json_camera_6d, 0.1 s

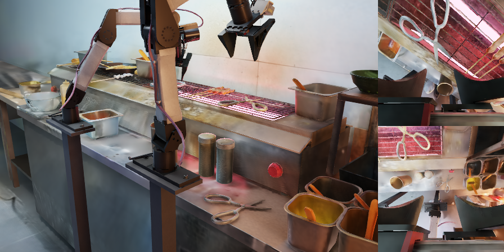R 160 -212 1064, 36 74 58, 66 24 -71, 87. L -67 -212 1541, 0 65 76, 98 16 -14, 77. Camera 575, 0 -95 -32
{"right": {"position": [0.160, -0.212, 1.064], "rotation": [0.660, -0.634, 0.403, 0.662, 0.237, -0.711], "gripper": 0.087}, "left": {"position": [-0.067, -0.212, 1.541], "rotation": [0.213, -0.741, 0.637, 0.977, 0.164, -0.137], "gripper": 0.077}}

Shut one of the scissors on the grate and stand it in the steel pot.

{"right": {"position": [0.161, -0.212, 1.064], "rotation": [0.660, -0.635, 0.402, 0.662, 0.237, -0.711], "gripper": 0.087}, "left": {"position": [-0.069, -0.235, 1.604], "rotation": [-0.018, -0.693, 0.721, 0.999, 0.021, 0.045], "gripper": 0.087}}
